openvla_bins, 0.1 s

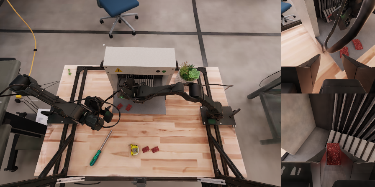R -72 -51 927, -29 -42 86, 93 -32 15, 25. L -201 67 841, 46 -29 84, 80 55 -24, 42. Camera 932, 1 -41 -91

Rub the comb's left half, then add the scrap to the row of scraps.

123 127 128 128 127 127 0 128 128 128 128 128 128 136
